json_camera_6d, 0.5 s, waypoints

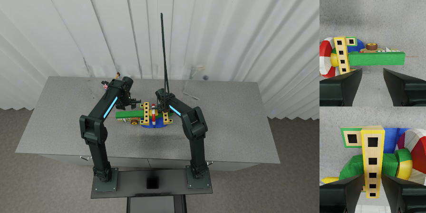R 38 31 1106, -1 26 97, -100 5 -2, 31. L -192 15 997, 2 47 88, -100 4 0, 39. Camera 1137, -1 -46 -89
{"right": {"position": [0.038, 0.031, 1.106], "rotation": [0.052, 0.964, -0.261, -0.999, 0.049, -0.020], "gripper": 0.031}, "left": {"position": [-0.192, 0.015, 0.997], "rotation": [0.038, 0.883, -0.469, -0.999, 0.042, -0.001], "gripper": 0.039}}

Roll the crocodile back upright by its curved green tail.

{"right": {"position": [0.038, 0.031, 1.106], "rotation": [0.052, 0.964, -0.260, -0.999, 0.048, -0.022], "gripper": 0.048}, "left": {"position": [-0.192, 0.015, 0.997], "rotation": [0.039, 0.882, -0.469, -0.999, 0.043, -0.002], "gripper": 0.040}}
